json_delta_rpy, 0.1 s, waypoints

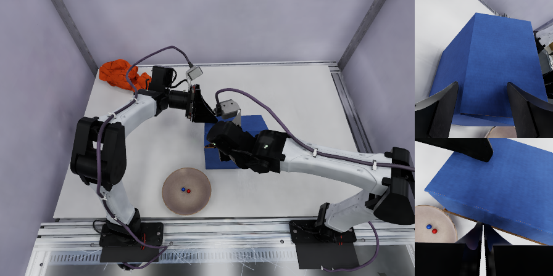R 227 6 189, 72 26 -64, 32 -95 -2, 0. L 330 35 197, -7 -98 -18, -77 -7 64, 65. Camera -137 47 855, 50 1 -86, -1 -100 -2

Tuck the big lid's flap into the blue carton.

{"right": {"position": {"x": 12.4, "y": -4.0, "z": 3.0}, "rotation": {"roll": -0.2, "pitch": -2.0, "yaw": -2.5}}, "left": {"position": {"x": -1.0, "y": -0.6, "z": -2.8}, "rotation": {"roll": 0.2, "pitch": 0.4, "yaw": -0.2}, "grip": 0.76}}
